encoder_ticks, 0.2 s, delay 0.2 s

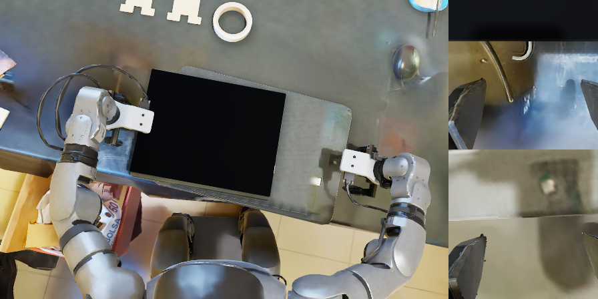R joints -27 -57 18 47 -7 -18 73, 226 -324 13, 6 31 -95, 97 -24 -2, 79. L joints -59 46 -41 44 25 -5 -79, 326 217 31, -3 -8 -100, -99 16 2, 80. Camera 159 13 868, 13 -4 -99, 1 -100 4
1744,1394,2250,2585,1972,1838,2878,79,1378,2576,1578,2545,2334,1992,1151,80

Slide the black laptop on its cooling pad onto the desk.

1744,1394,2250,2585,1972,1838,2878,80,1328,2532,1565,2664,2337,1928,1169,80
